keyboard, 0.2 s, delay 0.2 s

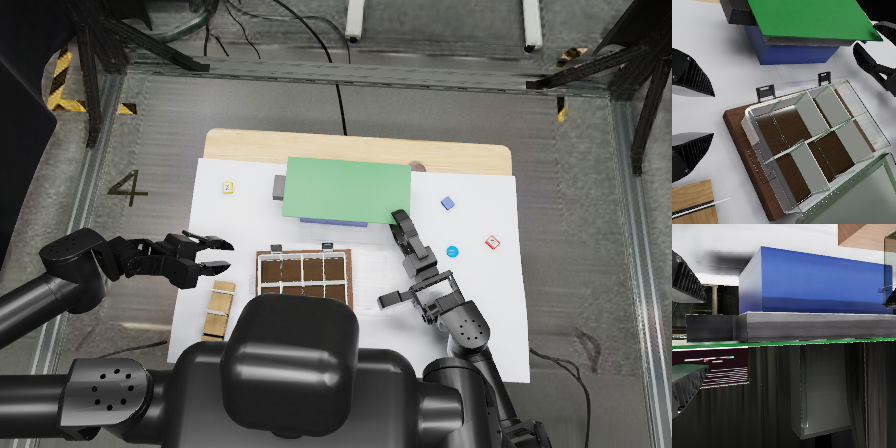R 156 1174 414, -41 0 91, 2 -100 0, 51. L -226 1154 316, 66 72 21, -24 47 -85, 31. Camera 1252, 1 95 32, 100 -1 0

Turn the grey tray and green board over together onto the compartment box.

R> a3 f1 w14 q11 L> d10 f4 w34 i13 e4 l6 z25
